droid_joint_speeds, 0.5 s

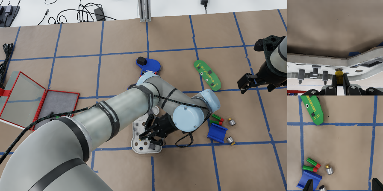R joints 74 -94 116 -113 -91 -17, 457 -367 194, 0 -1 -100, 0 -100 1, 87. L joints -132 -131 -86 -99 115 21, 351 29 34, -20 74 -64, -97 -26 0, 13. Camera 171 -12 823, 42 4 -91, -3 -100 -6

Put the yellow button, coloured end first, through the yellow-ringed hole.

[0.00, 0.00, 0.00, 0.00, 0.00, 0.00, 0.00, 0.00, -0.02, 0.00, 0.01, 0.00, 0.00, 1.00]
